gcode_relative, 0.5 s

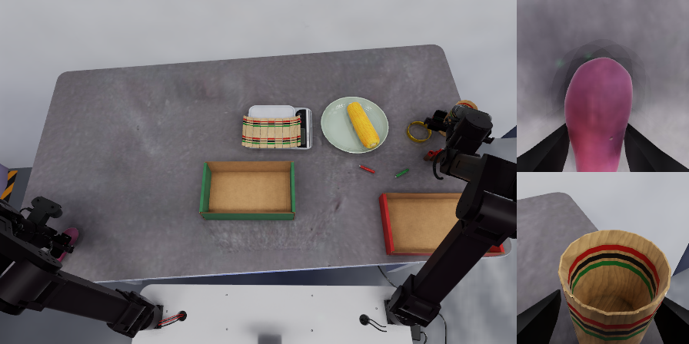R 508 -552 71, 81 -41 -41, -45 -89 0, 69. L 183 571 27, 1 1 -100, -40 -92 -1, 39. Camera 0 -14 878, 41 4 -91, -2 -100 -5

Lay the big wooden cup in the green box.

T1 G91 G1 X-0.2 Y0.5 Z0.3 A0.3 B0.0 C-0.2 S46.4
T2 G91 G1 X0.0 Y0.0 Z0.0 A0.0 B0.0 C0.0 S25.6
